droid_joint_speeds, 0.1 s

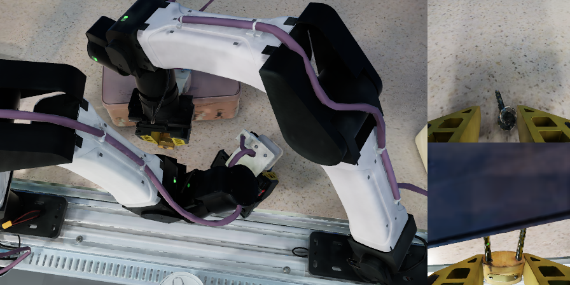R joints 64 123 98 -72 -7 64, 152 51 63, -17 -4 -99, 1 -100 4, 29. L joints -84 115 45 30 -30 -30, 133 -121 18, 58 -59 -56, -67 -74 9, 28. Camera -135 -67 712, 41 5 -91, 13 -99 0

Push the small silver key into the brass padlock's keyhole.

[0.00, 0.00, 0.00, 0.00, 0.00, 0.00, 0.89, 0.01, 0.02, 0.00, 0.00, 0.03, -0.01, 0.70]
